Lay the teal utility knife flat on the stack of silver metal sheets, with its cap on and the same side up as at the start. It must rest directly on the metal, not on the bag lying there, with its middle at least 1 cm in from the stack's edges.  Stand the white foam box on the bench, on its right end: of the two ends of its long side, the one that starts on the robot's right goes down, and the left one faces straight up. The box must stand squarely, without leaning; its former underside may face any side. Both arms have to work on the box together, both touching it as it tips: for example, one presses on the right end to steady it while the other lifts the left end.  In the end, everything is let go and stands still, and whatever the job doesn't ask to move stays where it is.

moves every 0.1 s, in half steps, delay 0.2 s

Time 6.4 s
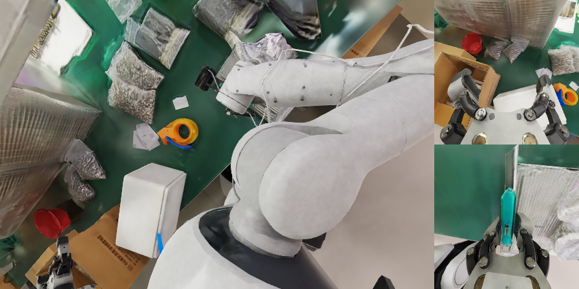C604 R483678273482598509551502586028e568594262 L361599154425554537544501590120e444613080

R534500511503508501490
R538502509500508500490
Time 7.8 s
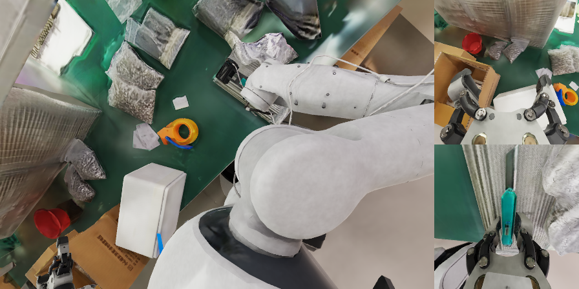C604 R495682275483598512559500581028e575588251 L361599154425554537544501590120e444613080

hold
R500500500502500499519
R500500500502500499519
R500500500500500500515
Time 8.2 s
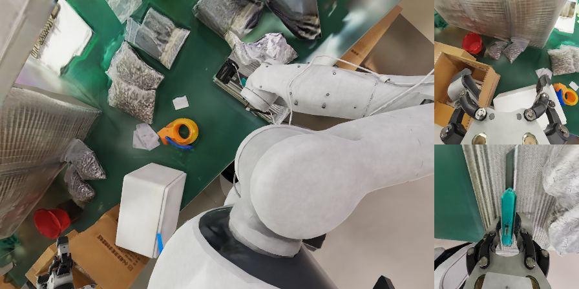C604 R495682276483598513559499581037e575588251 L361599154425554537544501590120e444613080

hold
hold
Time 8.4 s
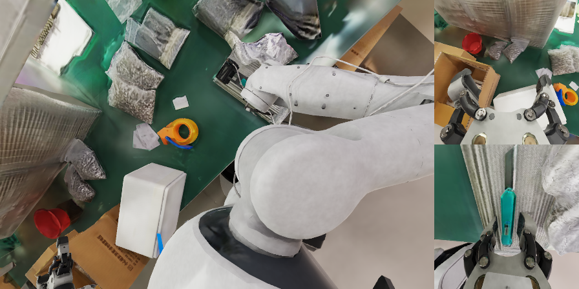C604 R495682275483598513558499581045e575588251 L361599154425554537544501590120e444613080

hold
hold
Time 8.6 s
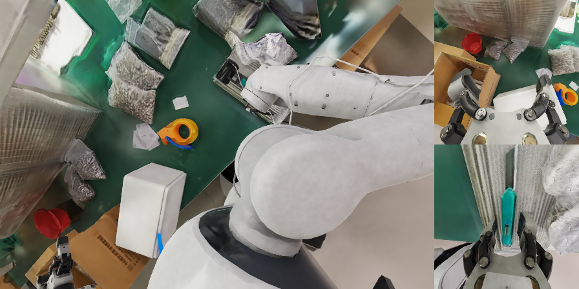C604 R495682275483598513559499581045e575588251 L361599154425554537544501590120e444613080

R496486501
R496474501
R488460509
R480450516
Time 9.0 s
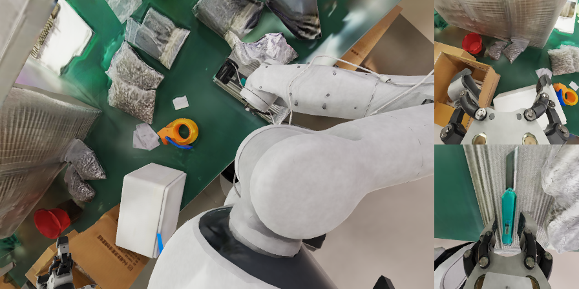C604 R494679276483598513558500581045e575587252 L361599154425554537544501590120e444613080

R483466513
R492488507
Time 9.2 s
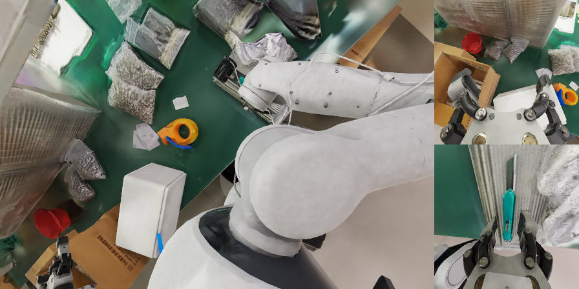C604 R492674277483598513559500581045e575587253 L361599154425554537544501590120e444613080

hold
hold
